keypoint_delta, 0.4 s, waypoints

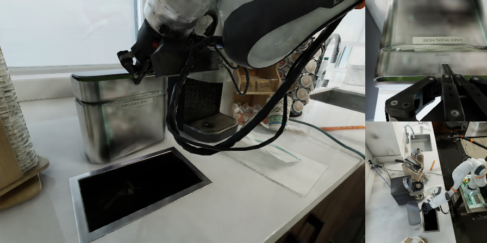R -106 98 454, -47 70 54, -76 -1 -65, 0. Camera 319, 2 41 91, 100 -5 0

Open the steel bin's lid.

R477435529503501502497501496
